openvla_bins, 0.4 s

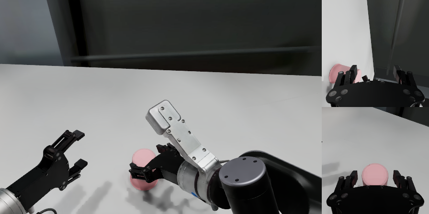R -26 109 547, -56 -3 83, 75 -44 49, 65. L -155 83 486, 48 -44 76, 8 -84 -54, 66. Camera 562, 5 -71 -71

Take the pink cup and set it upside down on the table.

161 98 113 156 110 147 255 128 128 128 128 128 128 255
